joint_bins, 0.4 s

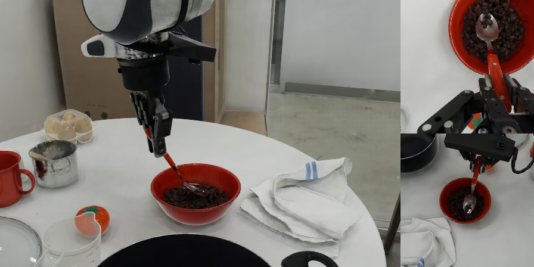R joints 0 41 -9 -95 0 133 -69, 658 -99 141, -7 -8 -99, -89 46 3, 16. Camera 210 422 485, 51 -75 -42, -82 -57 0

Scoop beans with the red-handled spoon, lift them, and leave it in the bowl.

105 115 141 116 156 135 114 0
